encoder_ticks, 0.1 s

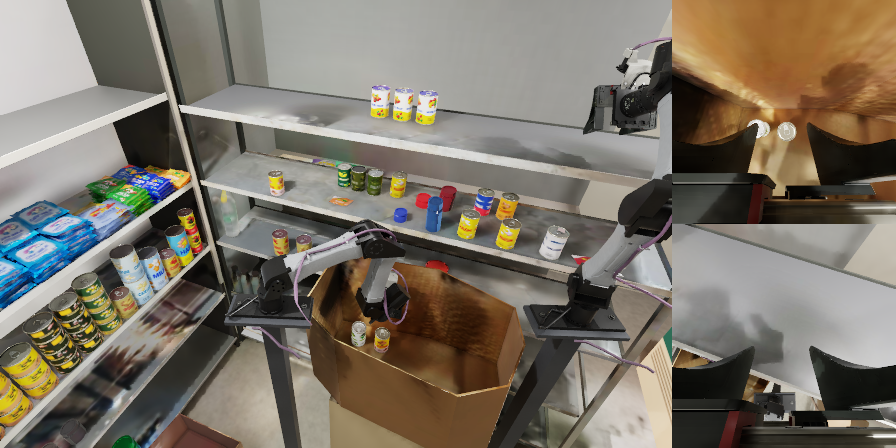R joints -17 75 116 -75 -14 -9, 275 -446 416, 84 -1 -55, -1 -100 0, 87. L joints -69 168 65 54 -47 -39, 247 68 -249, 85 -15 -51, -18 -98 -2, 78. Camera -650 189 779, 80 4 -60, 5 -100 0
1857,2900,3366,1194,1894,1943,87,1267,3956,2792,2660,1508,1608,78

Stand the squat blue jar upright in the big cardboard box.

1857,2900,3366,1194,1894,1943,87,1299,3742,2598,2703,1589,1703,78
